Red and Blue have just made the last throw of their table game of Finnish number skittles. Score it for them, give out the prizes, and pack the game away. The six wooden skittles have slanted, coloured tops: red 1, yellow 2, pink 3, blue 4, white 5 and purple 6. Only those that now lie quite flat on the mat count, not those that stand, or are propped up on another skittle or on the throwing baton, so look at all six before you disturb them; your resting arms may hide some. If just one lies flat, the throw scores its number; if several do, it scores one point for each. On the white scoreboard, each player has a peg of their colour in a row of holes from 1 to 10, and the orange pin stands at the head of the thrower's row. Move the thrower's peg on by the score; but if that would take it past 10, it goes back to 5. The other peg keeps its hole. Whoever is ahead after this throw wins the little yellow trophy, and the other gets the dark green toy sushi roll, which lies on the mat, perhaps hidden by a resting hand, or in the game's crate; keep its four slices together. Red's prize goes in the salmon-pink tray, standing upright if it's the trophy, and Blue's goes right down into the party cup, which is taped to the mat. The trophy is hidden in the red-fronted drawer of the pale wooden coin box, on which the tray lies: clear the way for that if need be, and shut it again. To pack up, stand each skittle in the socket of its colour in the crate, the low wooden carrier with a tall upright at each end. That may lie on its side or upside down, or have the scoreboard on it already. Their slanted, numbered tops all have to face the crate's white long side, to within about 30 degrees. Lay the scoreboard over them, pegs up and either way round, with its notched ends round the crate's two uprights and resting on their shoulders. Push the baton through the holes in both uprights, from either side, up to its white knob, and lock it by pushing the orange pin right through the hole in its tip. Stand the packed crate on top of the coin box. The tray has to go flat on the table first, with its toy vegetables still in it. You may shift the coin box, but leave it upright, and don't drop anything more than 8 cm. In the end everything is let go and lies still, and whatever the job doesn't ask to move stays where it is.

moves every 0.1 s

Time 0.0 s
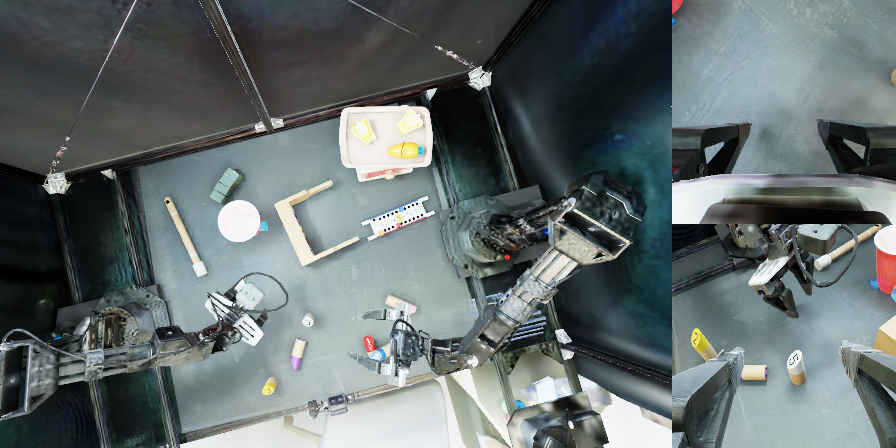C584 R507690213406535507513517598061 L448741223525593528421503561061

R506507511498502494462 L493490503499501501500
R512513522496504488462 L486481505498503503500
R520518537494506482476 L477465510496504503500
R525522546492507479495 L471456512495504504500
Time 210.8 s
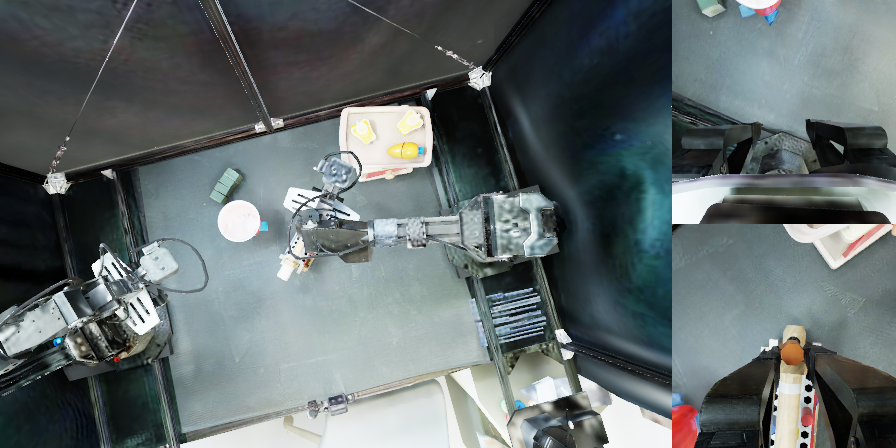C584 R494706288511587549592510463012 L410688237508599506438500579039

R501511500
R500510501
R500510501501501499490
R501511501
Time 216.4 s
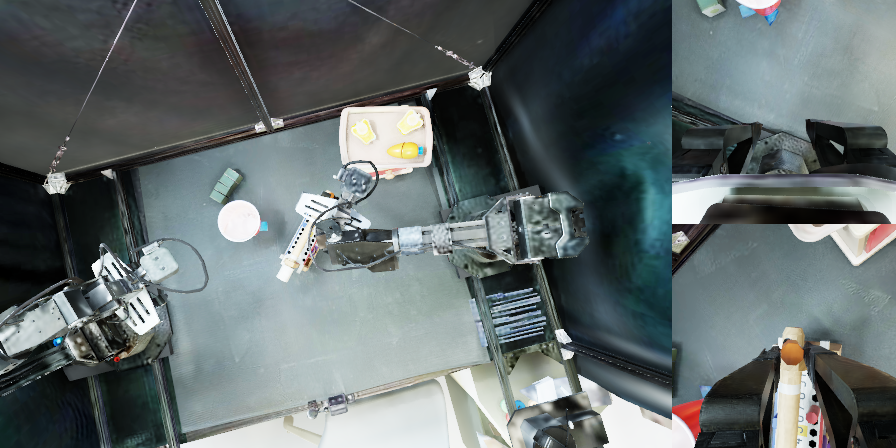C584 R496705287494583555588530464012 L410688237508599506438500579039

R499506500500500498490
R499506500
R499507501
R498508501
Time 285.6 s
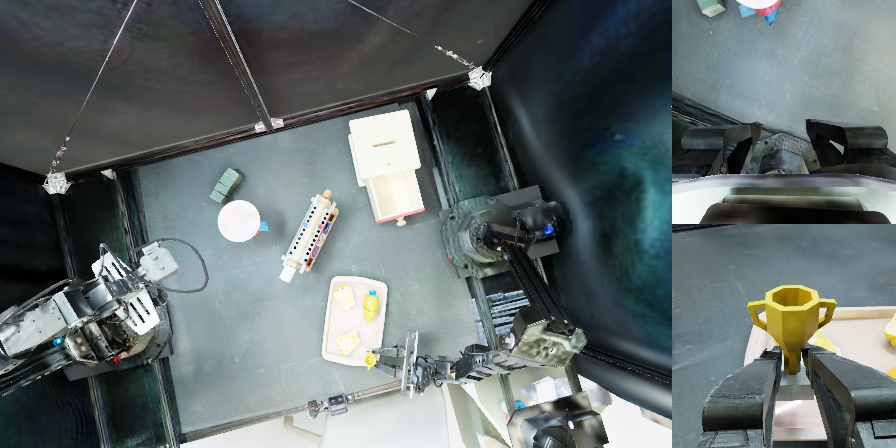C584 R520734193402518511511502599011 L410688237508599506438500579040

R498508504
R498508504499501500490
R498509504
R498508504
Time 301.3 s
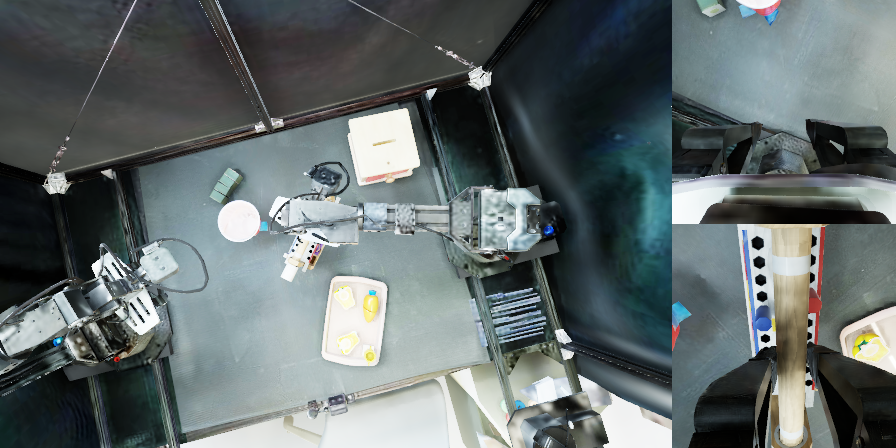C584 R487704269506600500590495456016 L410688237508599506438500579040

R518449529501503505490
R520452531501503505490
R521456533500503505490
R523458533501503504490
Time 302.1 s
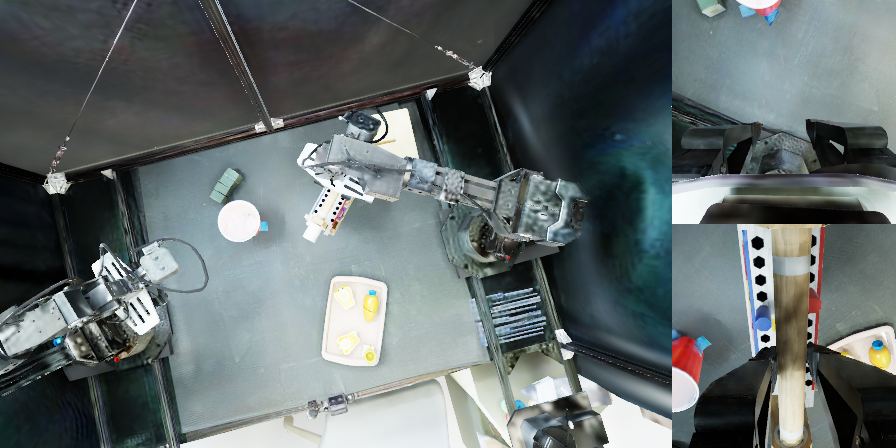C584 R501685289504600500588496452016 L410688237508599506438500579040

R520476526501502503490
R518479521501502503490
R521480525501502503490
R523481527501502503490
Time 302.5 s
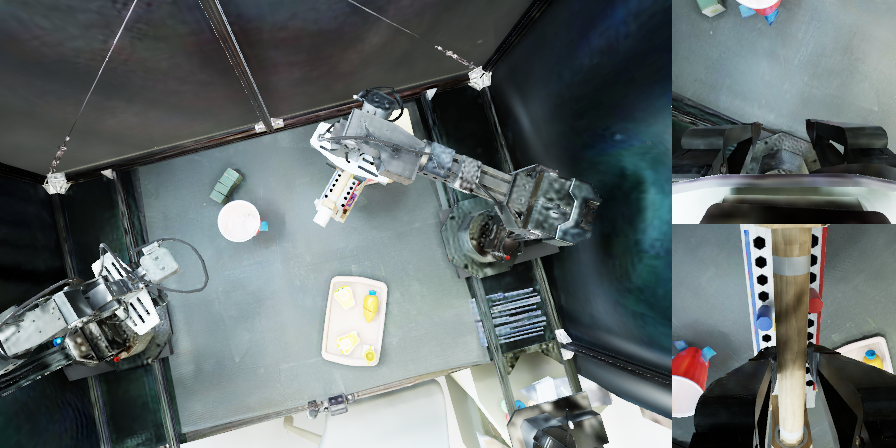C584 R507681296503600500587498451016 L410688237508599506438500579040

R519484521
R521486525500503502490
R524487526
R520488521
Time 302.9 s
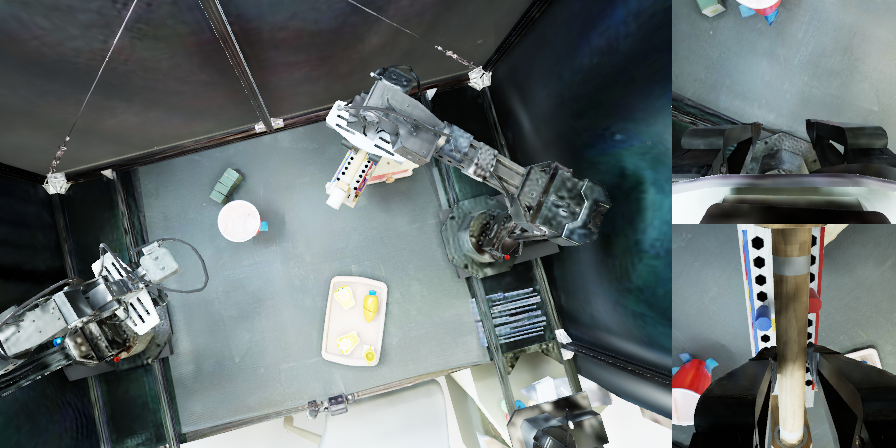C584 R514678305502600499587498450016 L410688237508599506438500579040

R522489524501503502490
R524492527501503501490
R520493521
R521496523501503502490
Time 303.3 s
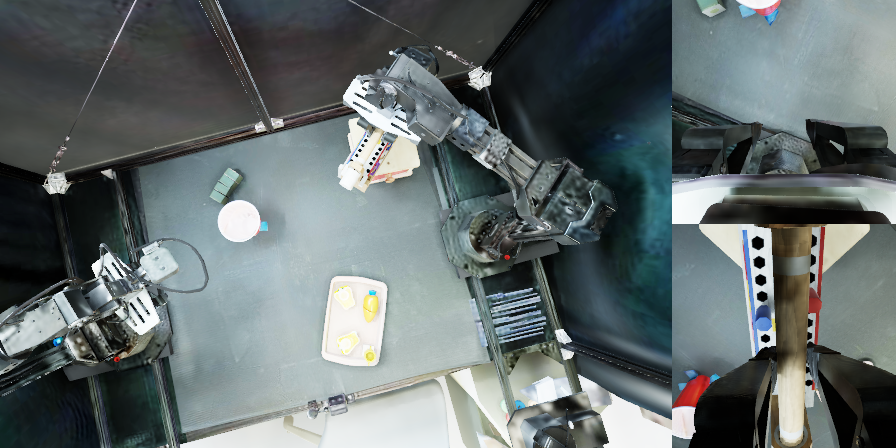C584 R521677313503600499585497448016 L410688237508599506438500579040

R520498520
R518499520
R513498515
R509501510502502501490
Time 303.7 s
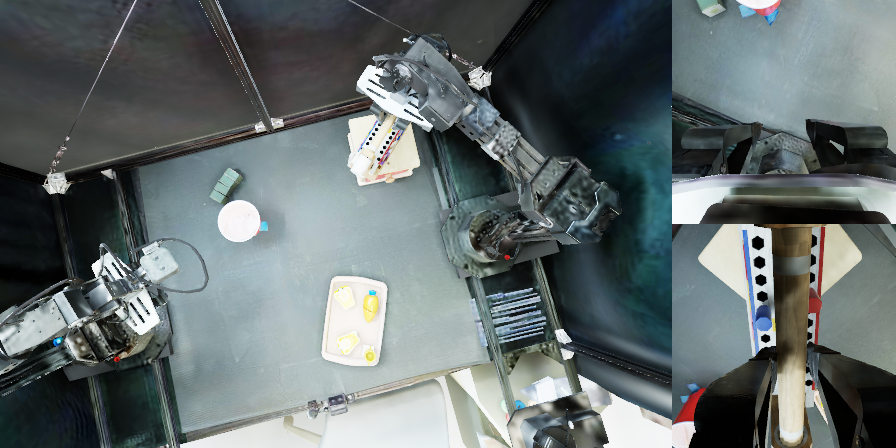C584 R526679319502600499585497447016 L410688237508599506438500579040

R507503507
R507504506
R506502506
R506500506
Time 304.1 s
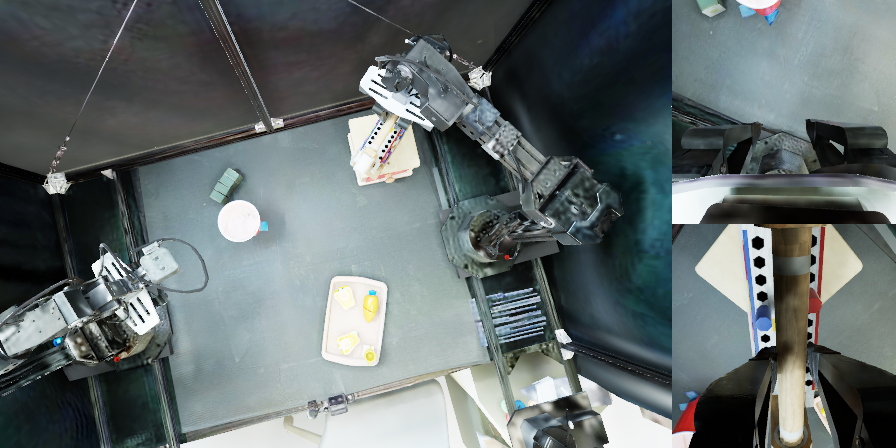C584 R527682321503600499584497447016 L410688237508599506438500579040

R506501506
R506500506
R505500506
R505498505
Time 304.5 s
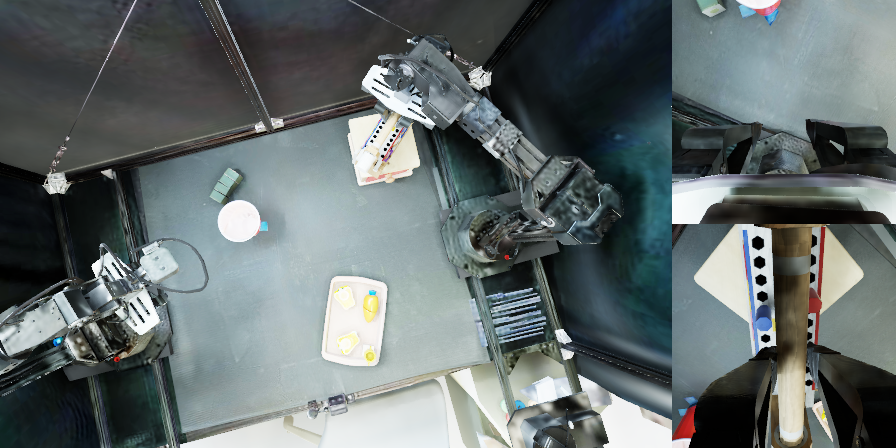C584 R528685322503600499584497447016 L410688237508599506438500579040

R503496503
R502494501
R502494501
R502494501
R502494501
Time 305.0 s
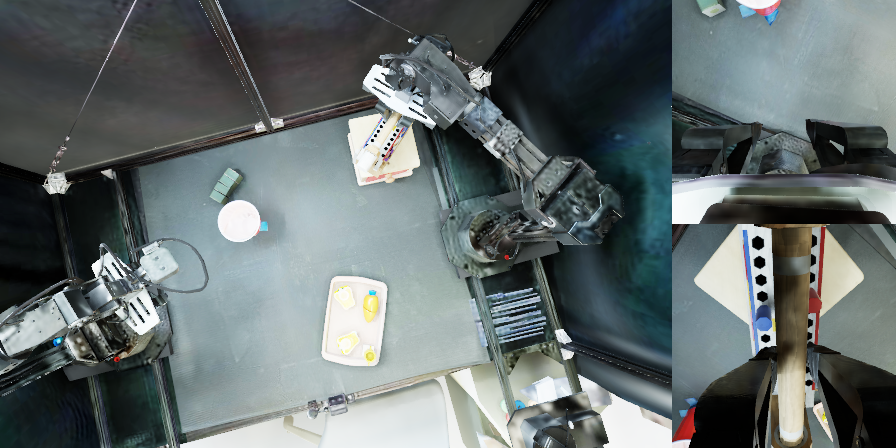C584 R529684323502600499584498446016 L410688237508599506438500579040

R502495501
R501497501
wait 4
R500502501
R500505501
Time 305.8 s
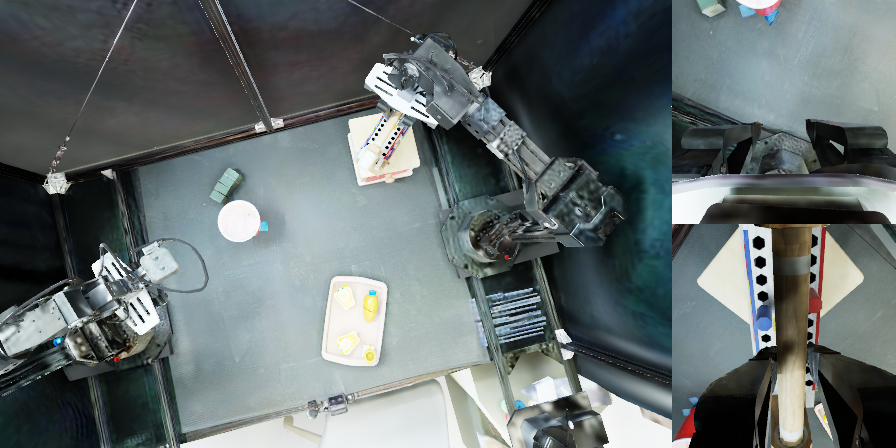C584 R529684323501600500584499446016 L410688237508599506438500579040

R501508500
R501509500
R501509499
R501509499
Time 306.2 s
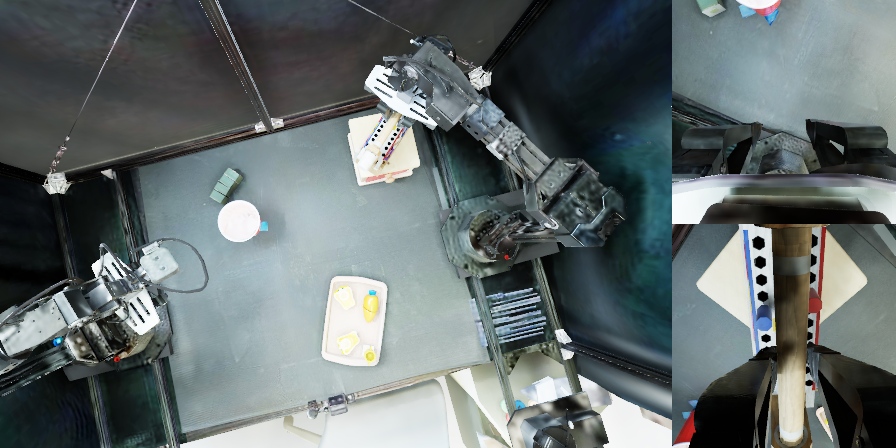C584 R529686323501600501584499446016 L410688237508599506438500579040

R501510499
R500507500
R500505499
R501503499
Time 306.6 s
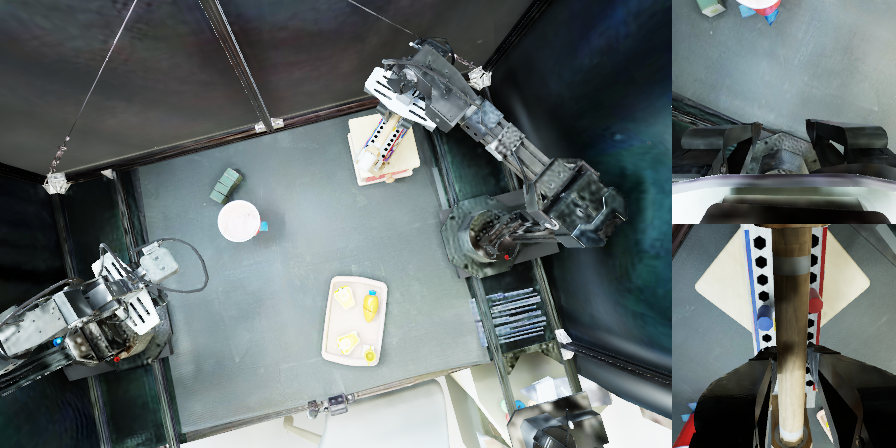C584 R529688323501600501584500446016 L410688237508599506438500579040

R501502499
R501503499
R500502499
R500503500
R500502500
R500502499
R500502499
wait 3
R501501501
R502501503
R501501503
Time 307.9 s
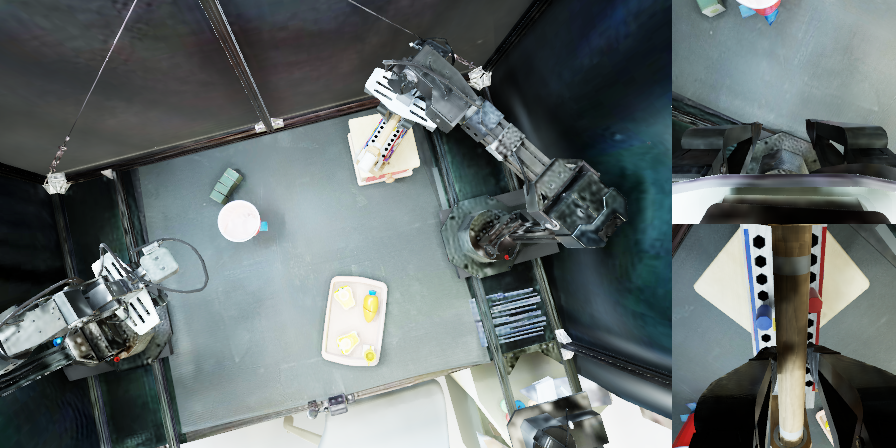C584 R529688323501600501584500446016 L410688237508599506438500579040

R501501503
R502501502
R502501502
R502501502
R501501502
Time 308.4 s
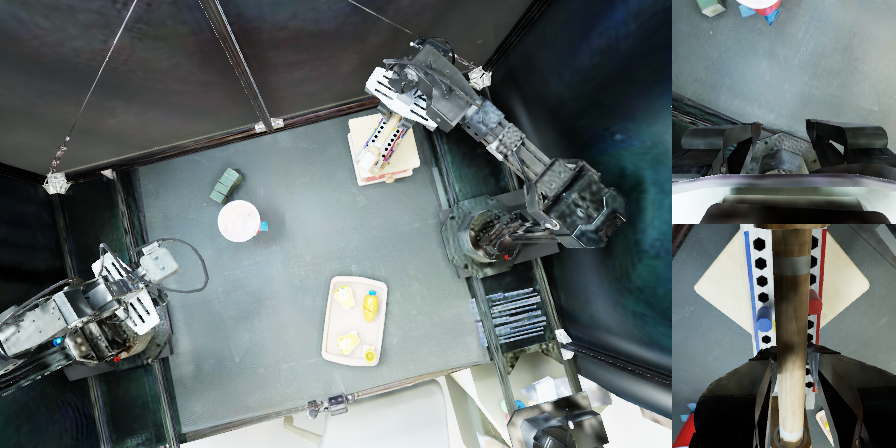C584 R530688324501600501584500446016 L410688237508599506438500579040

hold
hold
hold
R500501501500500500525 L500500500500500500519
R500500500500500500525 L500501500500500500519
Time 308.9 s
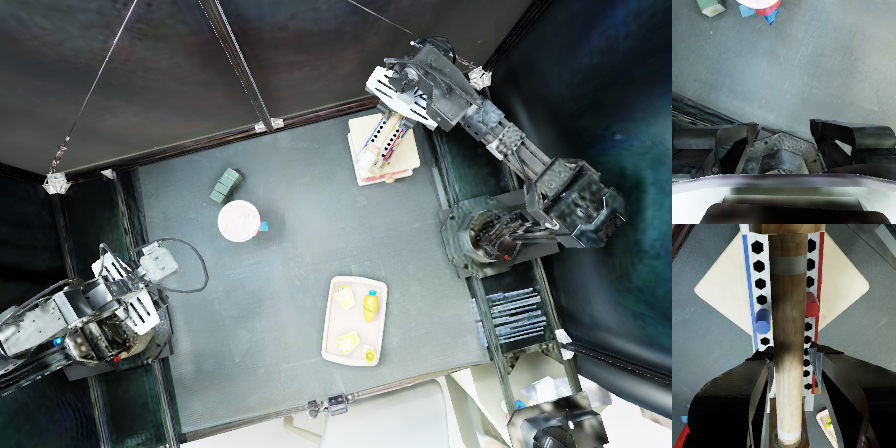C584 R530688324501600501584500446028 L410688237508599506438500579052

R500500500500500500520 L500500500500500500511
hold
hold
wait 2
R499489498502500502500 L500501508501497499500
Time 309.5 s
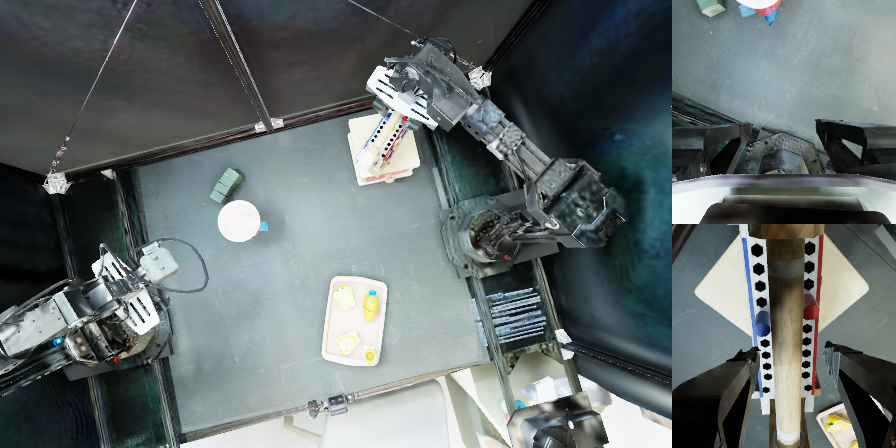C584 R530688324501600501584499446039 L410688237508599507438500579058

R499477498503500504500 L501501515502494498500
R499466499505500506500 L503502528504489495500
R498460500506500507500 L503502537506487493500
R498466499505495506500 L504503543509486491500
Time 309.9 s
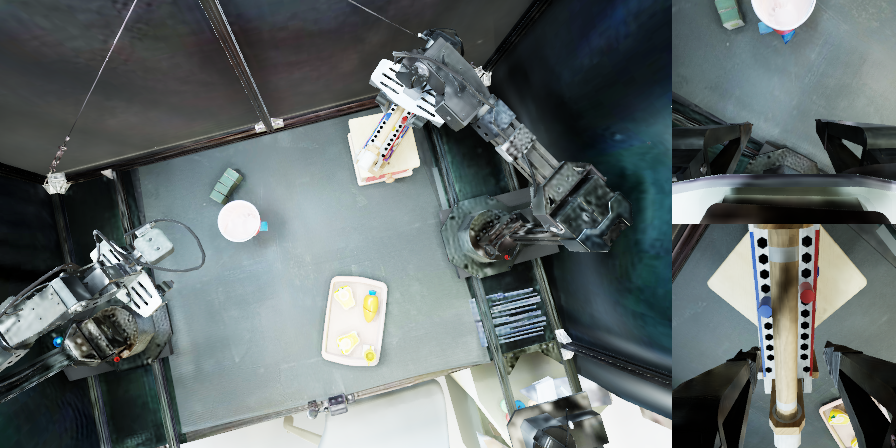C584 R530680324497600504584505447039 L411689246514598513429500570058

R499474497504490504500 L505505544510488490500
R500482497503491503500 L504504533508492492500
R500486493503487502500 L504507533510493492500
R501488489502482502500 L506508535512493490500
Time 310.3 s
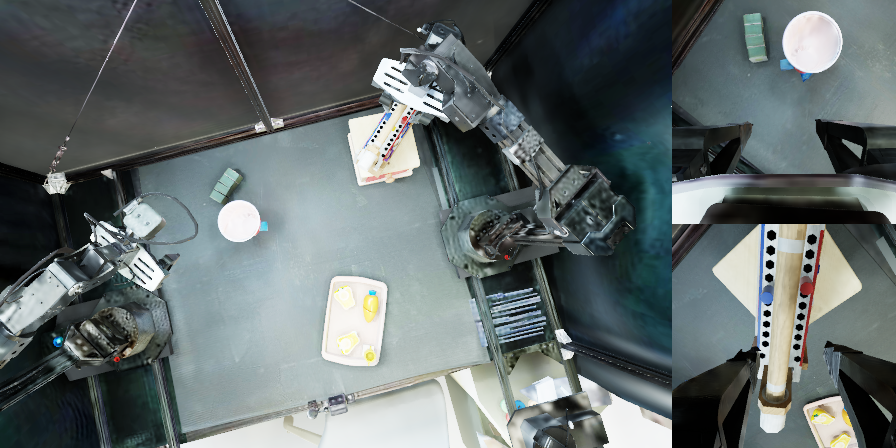C584 R531676323495600506591507459039 L413690259522594527422501562058

R500490490502485502500 L505507528510495492500
R501493486502484501500 L504508529511495492500
R503496482502481501500 L506511532514495490500
R504499478502478500500 L507514537517495489500
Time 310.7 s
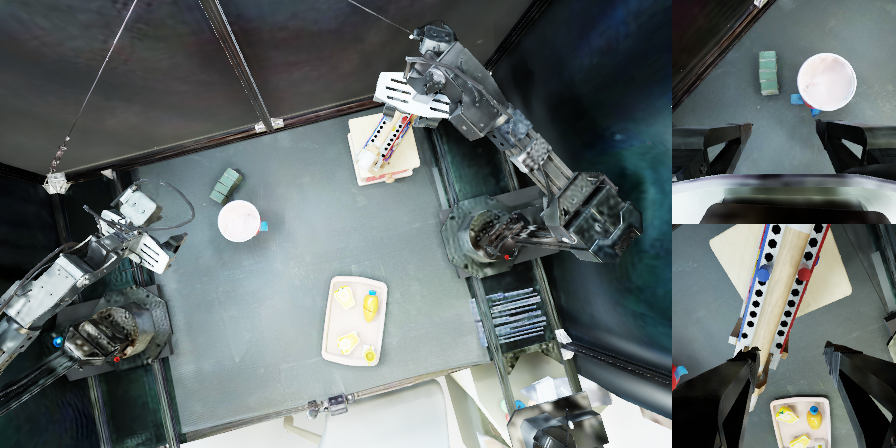C584 R532674319493600507598508480039 L415694270530586542418501557058

R504500478502477500500 L507515537518496488500
R504502477501476500500 L507516533518497489500
R505503476501476500500 L506517531517497489500
R505504475502477500500 L506517527516497490500
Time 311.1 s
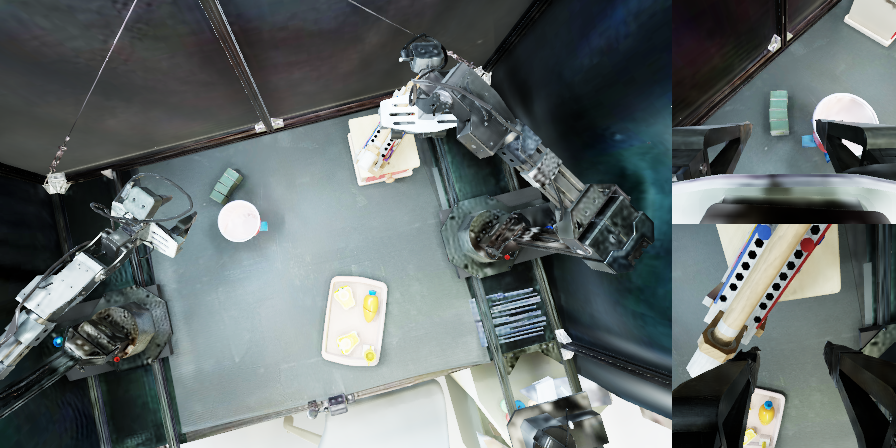C584 R534675311493600506599507509039 L417699281539570560416500554058

R504505475502477501500 L506518525515497491500
R505506475502477500500 L506518522515498491500
R505506475501477500500 L506519519513502491500
R503504483501485500500 L503512511508503495500
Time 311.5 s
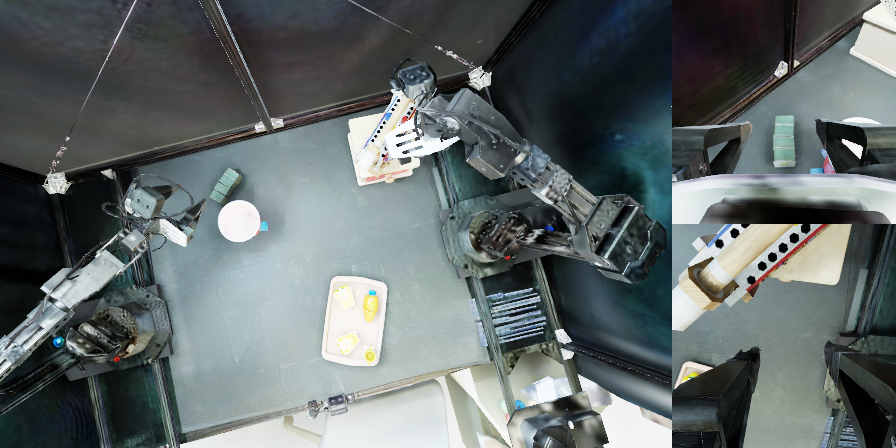C584 R536677304492599506593506536039 L419706289544556570415501553058

R501502491500493501500 L501505505504502498500
R499501497
R499500498
hold
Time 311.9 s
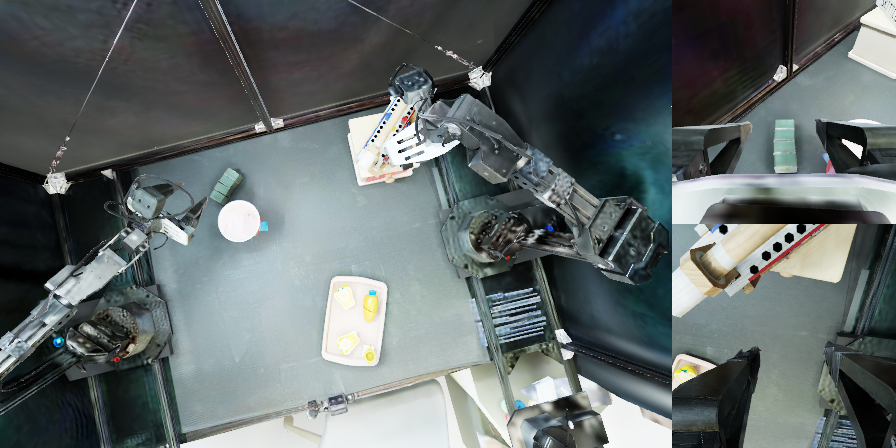C584 R536678302491599505592506539039 L420706290546554571416501554058

hold
hold
hold
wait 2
R501502494501496500500 L496498504502498500500
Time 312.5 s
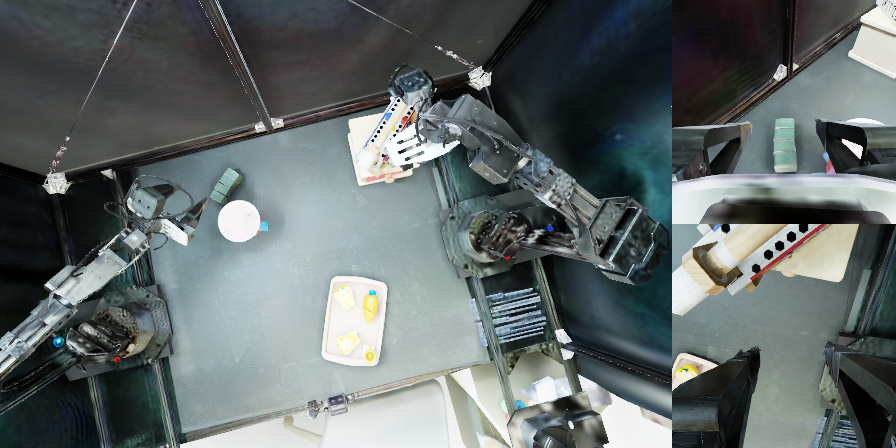C584 R536678302490599505592507540039 L419706290546554571416501554058

R503504489501492499500 L493496508504497501500
R504506483501486499500 L495497507504497501500
R504507480501482499500 L499499504502498500500
R505507479502480499500 L502501501
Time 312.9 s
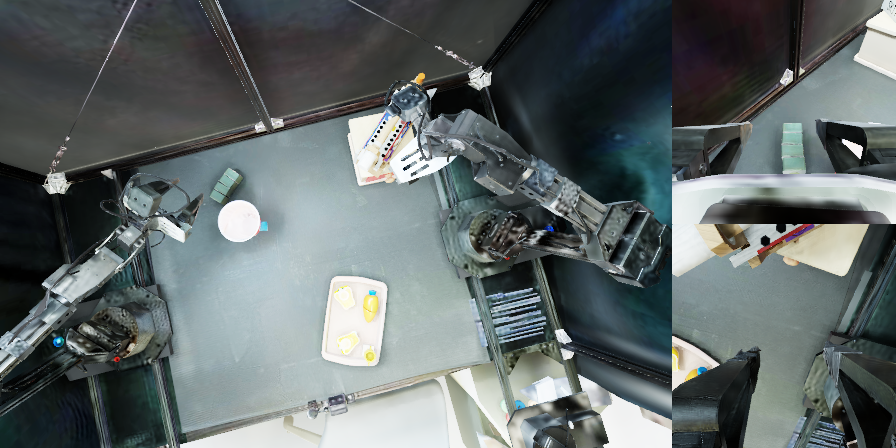C584 R538679297490599505585506552039 L418706292545552573415499553058

R505507478502479499500 L502502501
R505508478502478499500 L502503501501499499500
R505508479501478499500 L503504502501500499500
R504508479501478499500 L506512505503503498500
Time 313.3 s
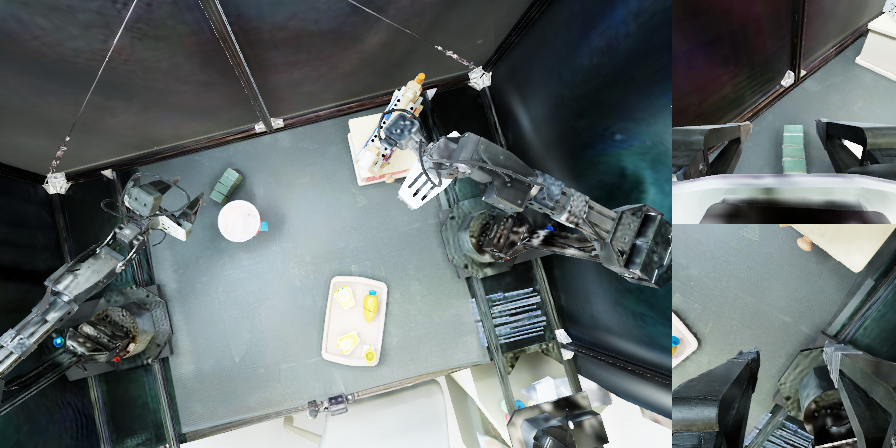C584 R540682289490599504566504575039 L418707293545550574415499552058

R505508479501478499500 L508519509504506497500
R504508479501477499500 L509528509505510497500
R505508479501478499500 L509533507506511497500
R504508479502479499500 L508536503506511497500
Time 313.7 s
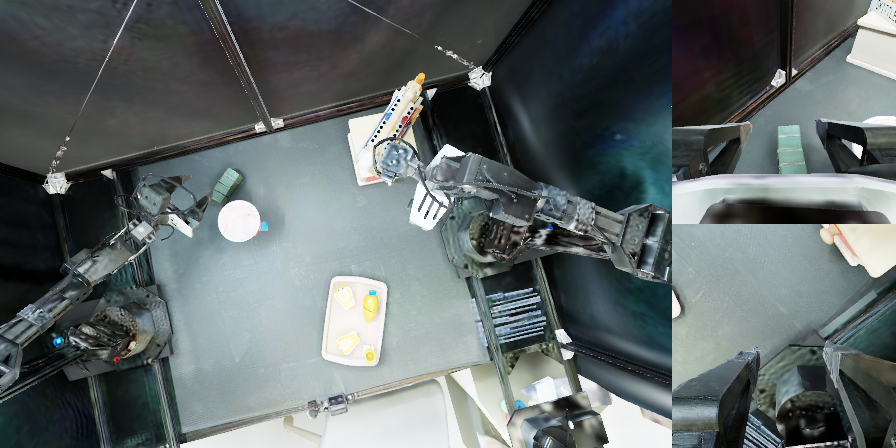C584 R542684282489599503543502590039 L421716296554544571420500561058

R504507480502481499500 L508533500505509496500
R503507484501485499500 L505526499503506497500
R502506488500489499500 L503520498502504498500
R502505490500491499500 L502518497502503499500
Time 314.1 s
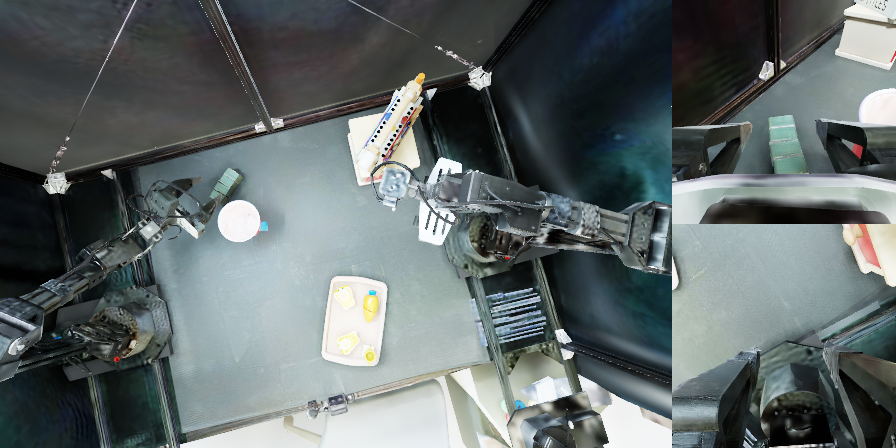C584 R544686277489599502527501596039 L423726295561539569425501566058

R502505491501492499500 L501516497
R501504491501493499500 L500513497
R500503493500495499500 L500510498
R500503495500496499500 L500509498500501500500
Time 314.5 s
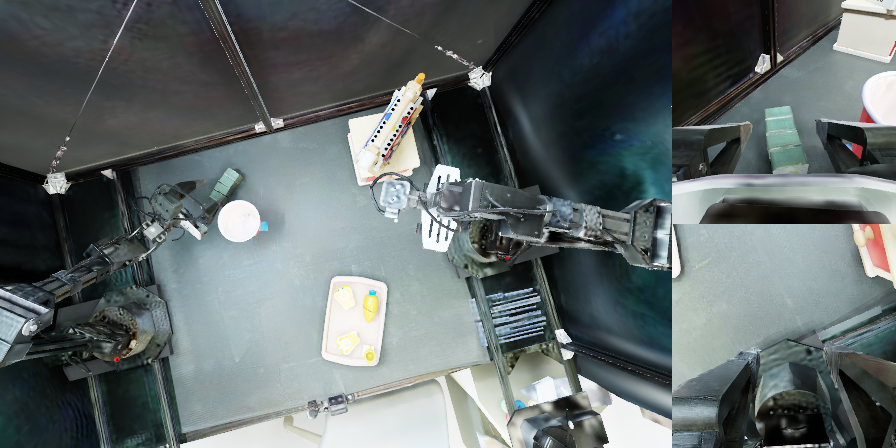C584 R544687274489599502520500598039 L423730295562538568426501567058

R500503495500497499500 L500508497
R500503495500497499500 L500507497
R500502495500496499500 L500507498
R500503496500496499500 L500507498501500500500
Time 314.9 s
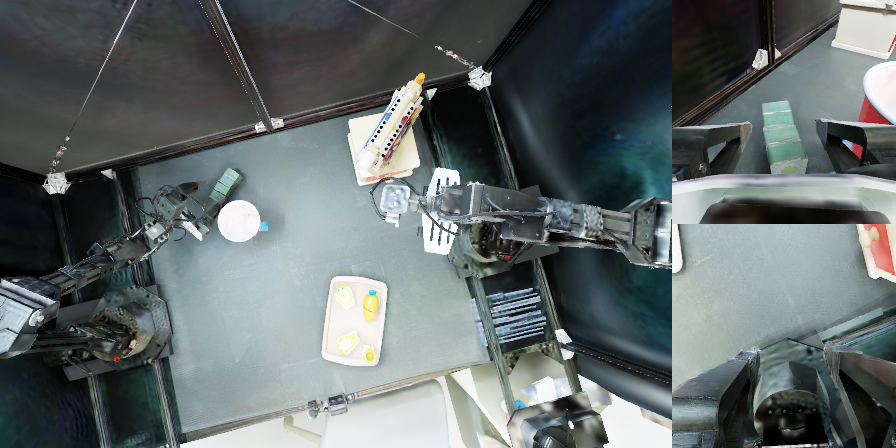C584 R545687273489599502516500599039 L423732295563538568427501568058

R500503497 L499505498
R499502498 L500502498
R499502498 L500501498
R499501498 L500500498
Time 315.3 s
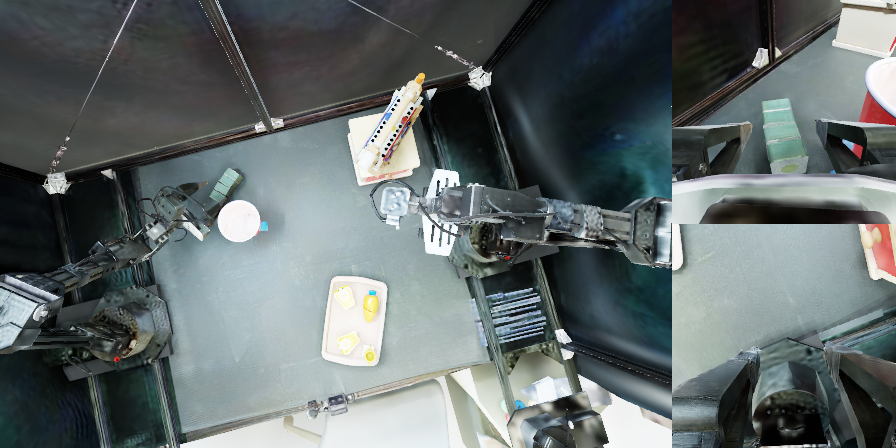C584 R545688273489599502515500599039 L423733295563537568426501568058

R499501499 L500501498
L499501498
hold
hold
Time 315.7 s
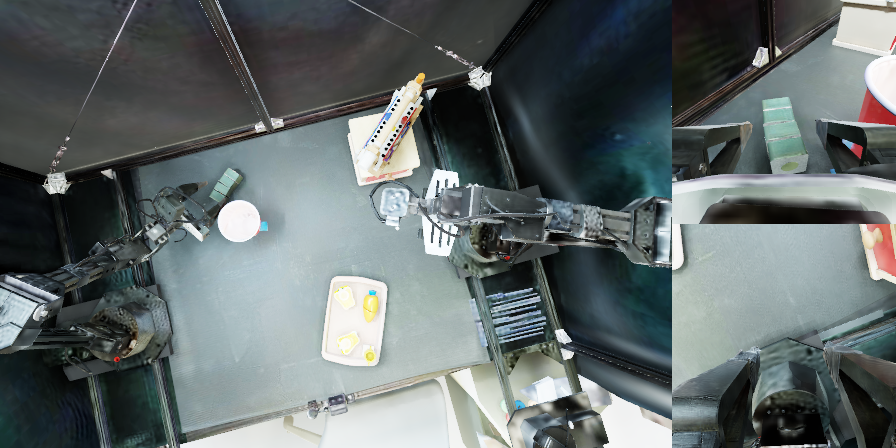C584 R545688273489599502514500599039 L423733294563538568426500568058

hold
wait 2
L501502500
L501504500
L501505500
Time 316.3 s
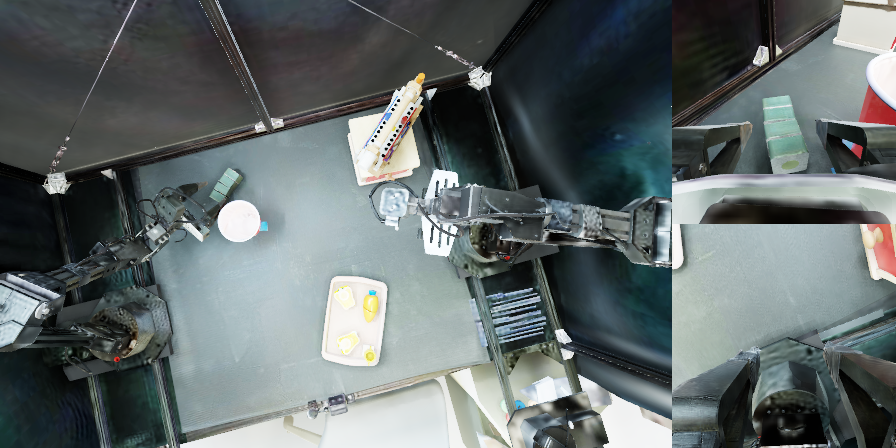C584 R545688272490599502514500599039 L423734294563538568426500568058

L501506500
L502506501
L502506501
L502506501
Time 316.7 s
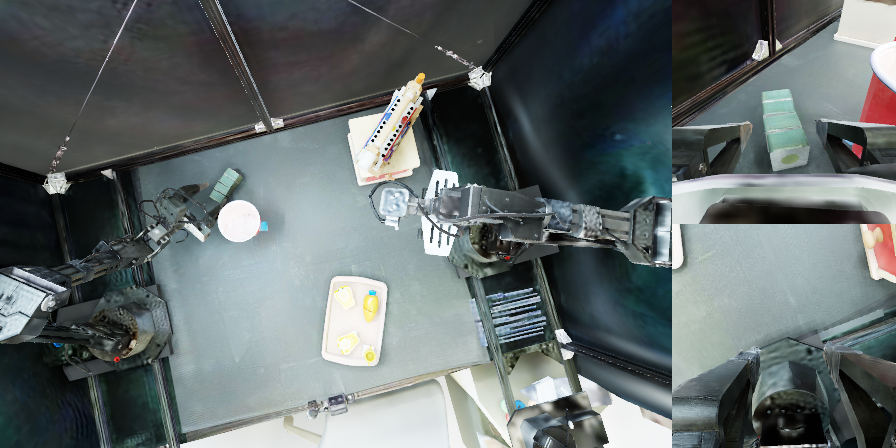C584 R545688272490599502514500599039 L423736294563538568426501567058

L503505501
L503505501
L503505502
L503504502
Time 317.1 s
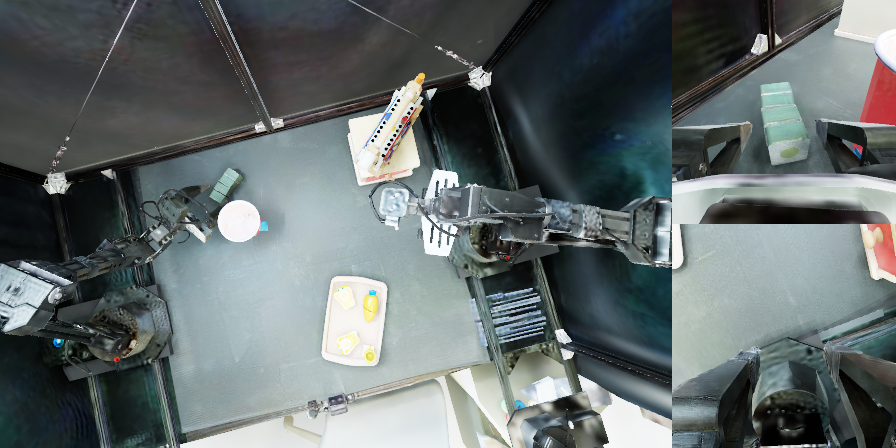C584 R545688272490599502514500599039 L423739294562539568426501567058

L503504503
L503503504
L504504504
L503503503
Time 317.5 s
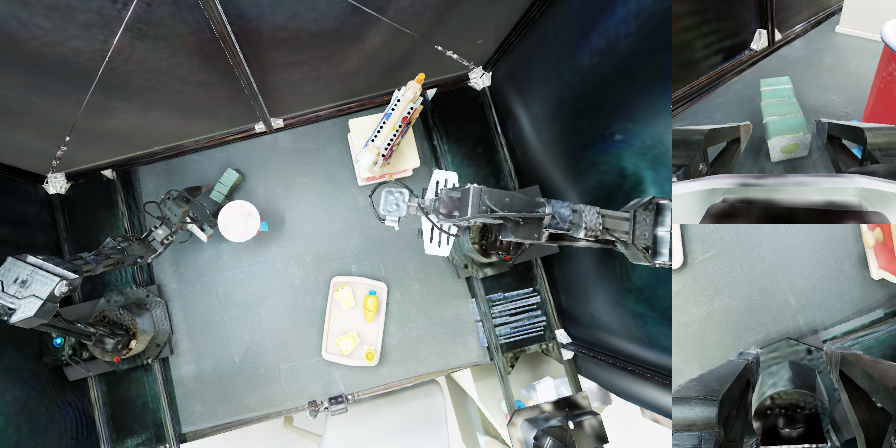C584 R545688272490599502514500599039 L423741294562539568426501567058

L503502502
L503502503
L504504503501501499500
L504504503
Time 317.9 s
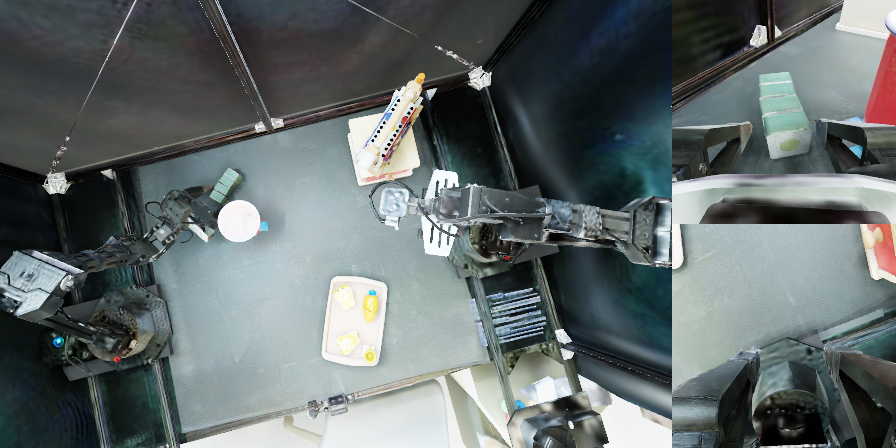C584 R545688272490599502514500599039 L423743294563538568426501568058

L504504503
L503504503
L503504502
L503502503
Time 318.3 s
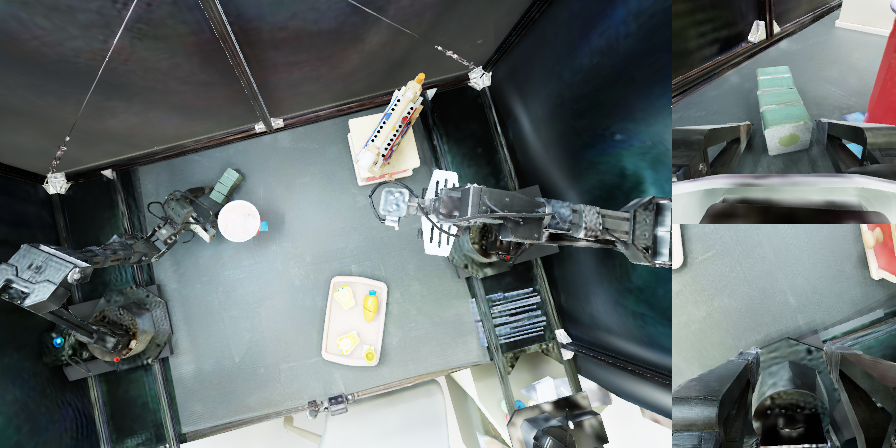C584 R545688272490599502514500599039 L424745294563538568427501568058

L503500503
L503498503
L503498503
L503498503
L503498502
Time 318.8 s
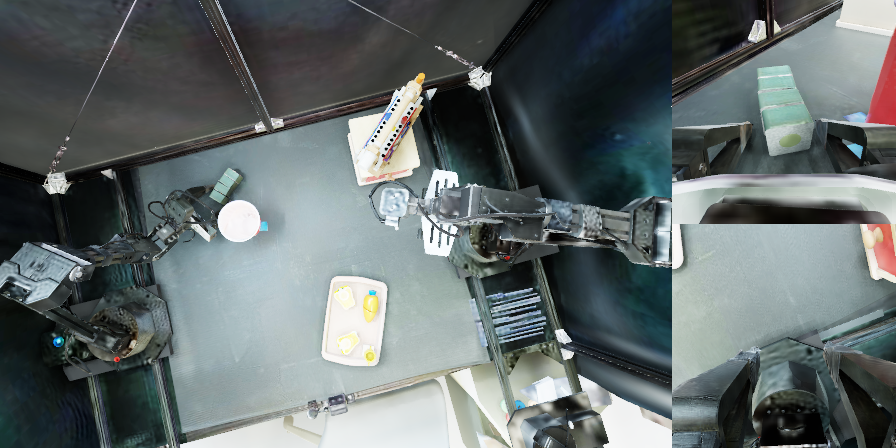C584 R545688272490599502514500599039 L424745295563538568427501568058

L502498501
L502499501
hold
hold
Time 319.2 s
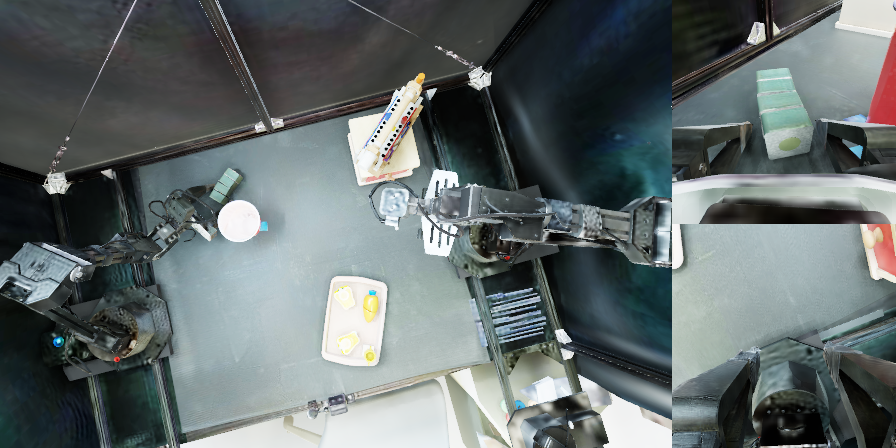C584 R545688272490599502514500599039 L424745295563537568427501568058

hold
hold
L499500500500500500460
L500499500500501500460
L499499500500500500460
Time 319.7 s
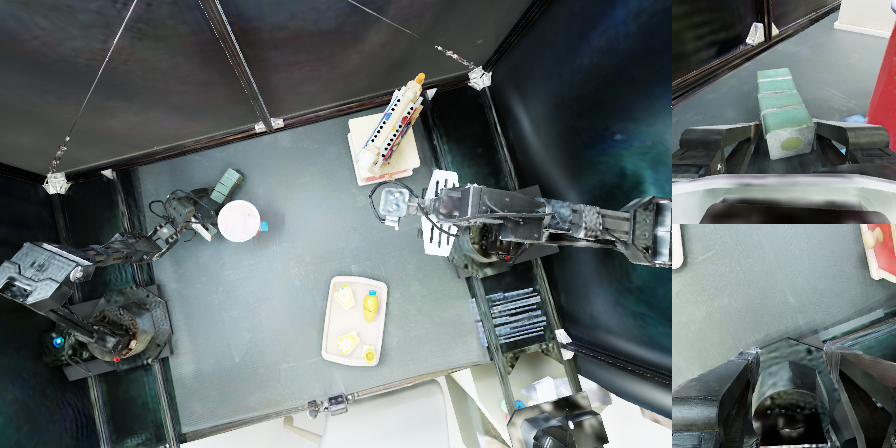C584 R545688272490599502514500599039 L425745295564537567427501569041

L499500500500500500460
L499500500500500500460
L499500500500500500460
L499493500
L498486500
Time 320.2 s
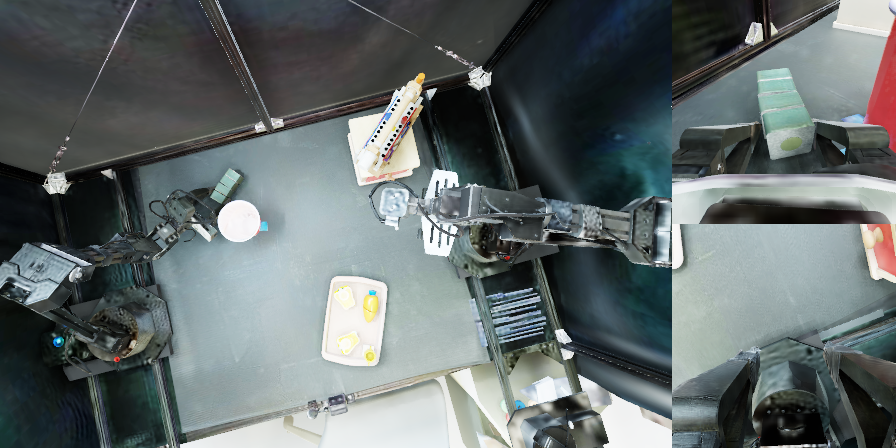C584 R545688272490599502514500599039 L425744295564538567428500569041

L498479500
L498476499
L498483499
L498492499
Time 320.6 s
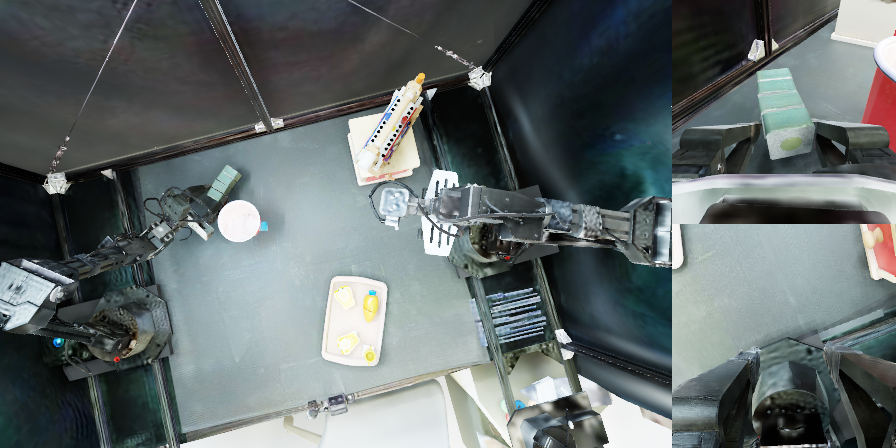C584 R545688272490599502514500599039 L425738295564537567428500569041

L498498499
L498498499
L498498499
L498498499
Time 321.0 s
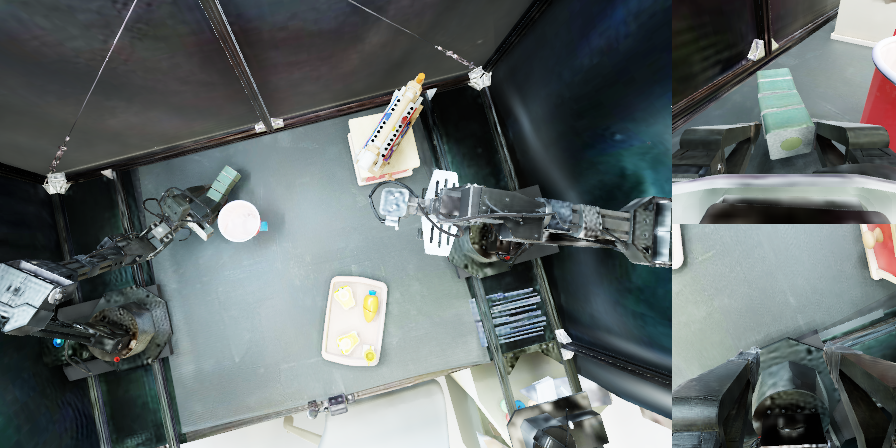C584 R544688272489599502514500599039 L425738295564537567428500569041

L498498500
hold
hold
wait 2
L500490500501499502490
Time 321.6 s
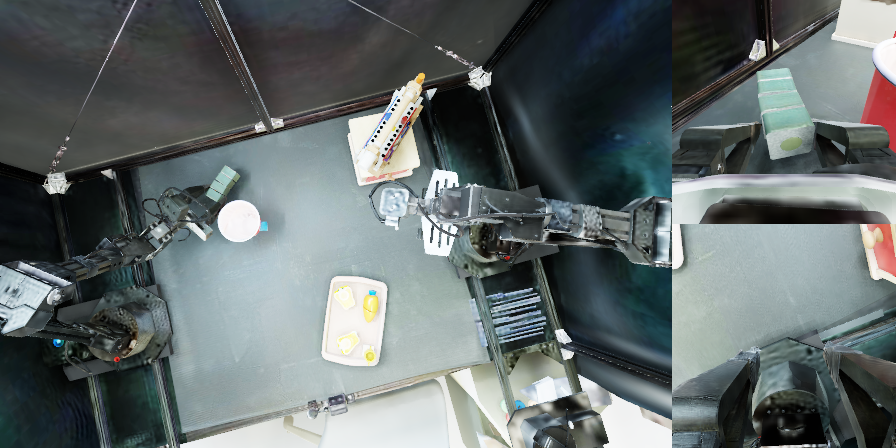C584 R544688272489599502514500599039 L424737295564537567427500569041

L500479500503499504490
L501467499503496505490
L503462497502494505490
L504465495497491504490
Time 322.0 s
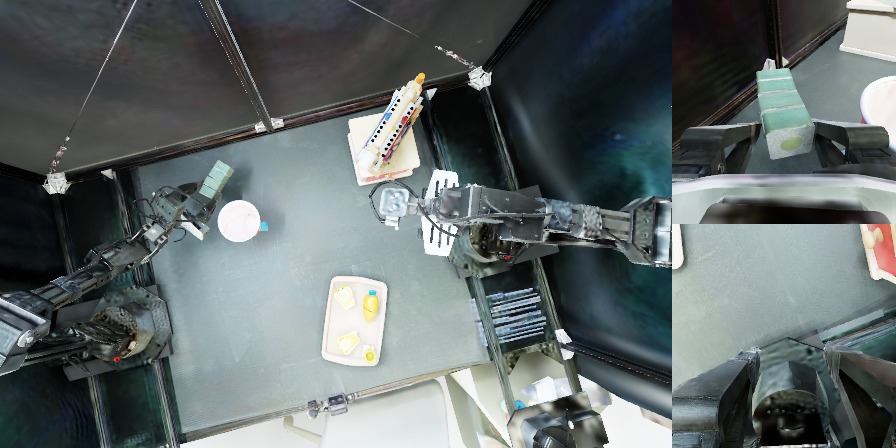C584 R544688272489599502514500599039 L423726295557539572423494564041

L504470494493489502490
L505475495490491501490
L507475496489493500490
L508476498489496503490
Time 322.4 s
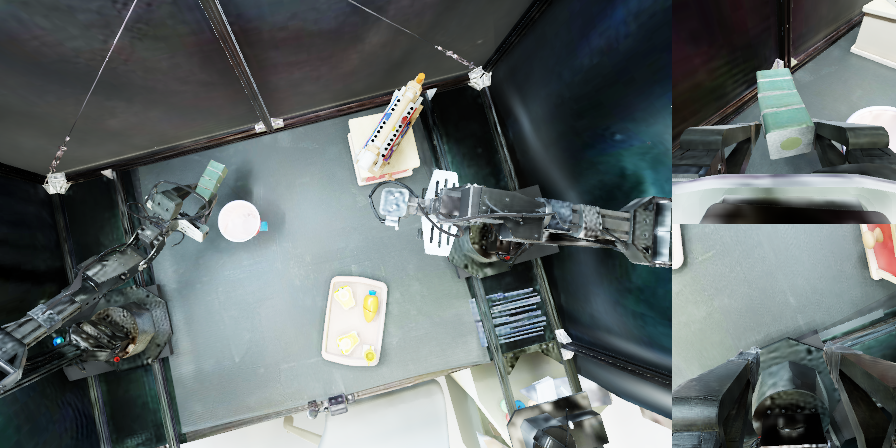C584 R544688272489599502514500599039 L423718293547549573417498555041

L510476497489500504490
L511478496488504503490
L509484498492503501490
L506490501497502500490
